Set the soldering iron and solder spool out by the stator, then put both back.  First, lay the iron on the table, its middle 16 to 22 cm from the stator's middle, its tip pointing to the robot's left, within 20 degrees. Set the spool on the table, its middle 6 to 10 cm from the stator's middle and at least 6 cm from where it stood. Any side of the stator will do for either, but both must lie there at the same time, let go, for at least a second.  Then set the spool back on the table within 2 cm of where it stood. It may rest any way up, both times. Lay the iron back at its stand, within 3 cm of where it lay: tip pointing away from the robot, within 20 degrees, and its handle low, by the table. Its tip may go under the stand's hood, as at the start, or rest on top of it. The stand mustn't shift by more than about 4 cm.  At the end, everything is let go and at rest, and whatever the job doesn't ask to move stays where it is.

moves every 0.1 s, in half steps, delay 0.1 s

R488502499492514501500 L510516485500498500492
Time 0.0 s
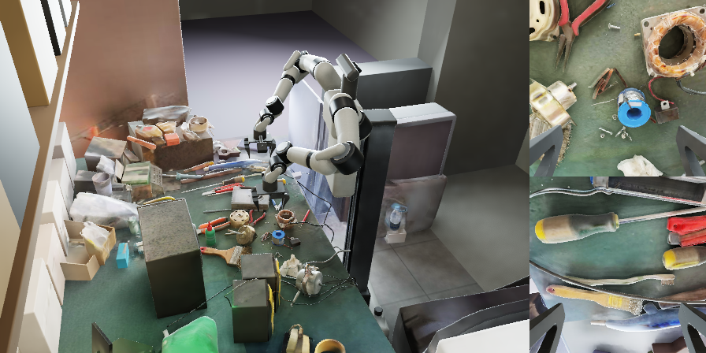C534 R492774696500600499401499489089e540688757 L502776606502600500599498512090e560688557

R474504497484528500500 L517530472500498502492
R466506501482536502500 L524542460500496502488
R473512505482536500500 L526544458500496500492
R473514505482536498500e498504502 L524544456498496500488e516486502
R473514505482536498500e496500500 L524542458498496502493e512484503
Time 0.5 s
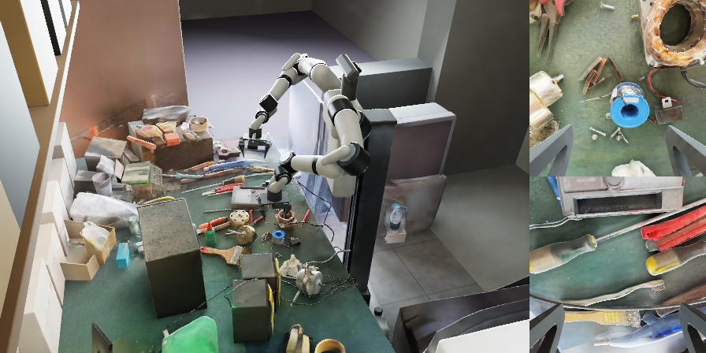C534 R486773693496599486400497510089e539691758 L506783600500600501599500513073e564688556

R466506501482536502500 L508518477
R460498494482534504500 L489496491
R468510501482534502495 L492496495
R472512501480536500495 L496498496
R470508499480536500500 L496498496
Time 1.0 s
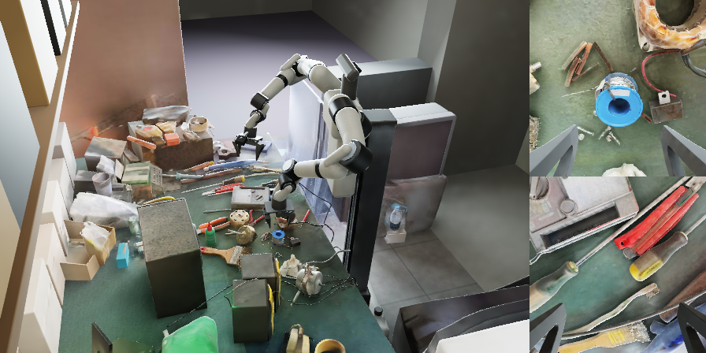C534 R478775694488595472410501543086e539693758 L510789596500600501599500514066e565686556

R466508503482536502500 L494496495
R466508501482536502500 L496498498e493488505
R468508501480536502500 Le491488507
R466508501480536502500e498508500 L496498504
R466508503482536500500 L495498508
